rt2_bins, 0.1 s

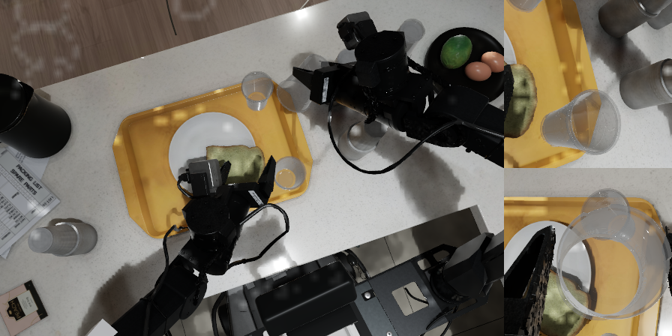R 443 -170 275, 73 26 -63, -2 -92 -40, 55. L 351 -13 213, 65 -61 -45, -33 -76 56, 90. Camera 239 30 865, 16 -7 -99, -40 -92 0

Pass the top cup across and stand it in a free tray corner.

0 126 136 127 135 130 128 120 131 132 131 122 131 131 25
